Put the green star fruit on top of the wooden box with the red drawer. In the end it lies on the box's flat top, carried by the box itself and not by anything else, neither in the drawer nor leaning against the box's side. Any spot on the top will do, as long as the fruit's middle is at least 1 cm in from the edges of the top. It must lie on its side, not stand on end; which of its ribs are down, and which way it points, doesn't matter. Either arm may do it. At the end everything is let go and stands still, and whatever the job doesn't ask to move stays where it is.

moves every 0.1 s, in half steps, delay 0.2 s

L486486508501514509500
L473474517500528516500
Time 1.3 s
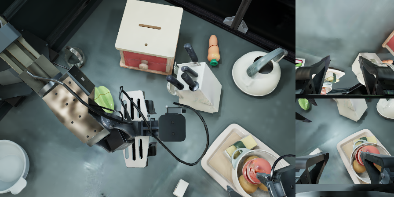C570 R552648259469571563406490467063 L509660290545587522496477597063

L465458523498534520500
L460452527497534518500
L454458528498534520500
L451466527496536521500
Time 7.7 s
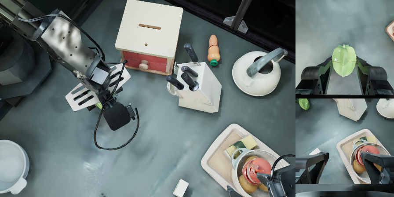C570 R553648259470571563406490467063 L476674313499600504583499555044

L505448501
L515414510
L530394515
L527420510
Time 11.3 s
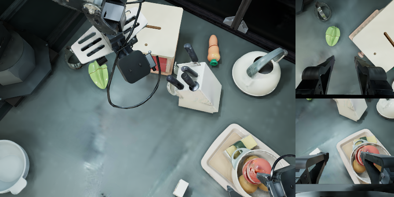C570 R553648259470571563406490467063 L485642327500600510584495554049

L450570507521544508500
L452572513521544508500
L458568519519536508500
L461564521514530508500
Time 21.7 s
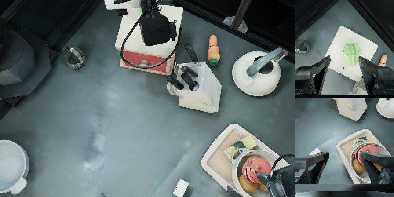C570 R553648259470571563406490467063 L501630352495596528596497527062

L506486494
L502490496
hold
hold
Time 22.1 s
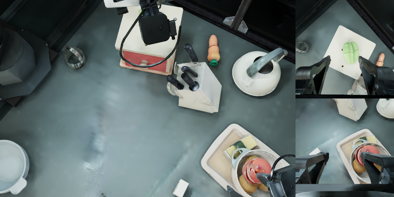C570 R553648259470571563406490467063 L502628351497596528596495526062

hold
hold
hold
hold
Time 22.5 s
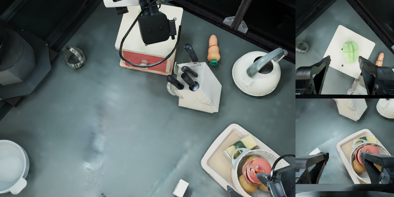C570 R553648259470571563406490467063 L502627351498596528596495526062

hold
hold
hold
hold
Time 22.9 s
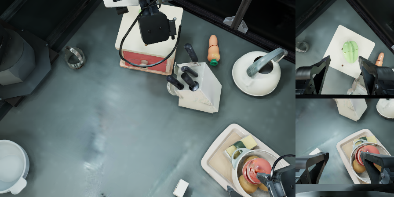C570 R553648259470571563406490467063 L502627351498596528596495526062

hold
hold
hold
hold
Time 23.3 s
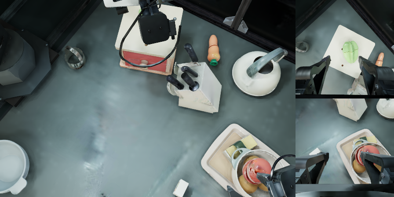C570 R553648259470571563406490467063 L502627351498596528596495526062

hold
hold
hold
hold
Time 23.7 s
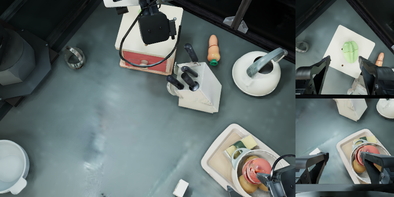C570 R553648259470571563406490467063 L502627351498596528596495526062

done
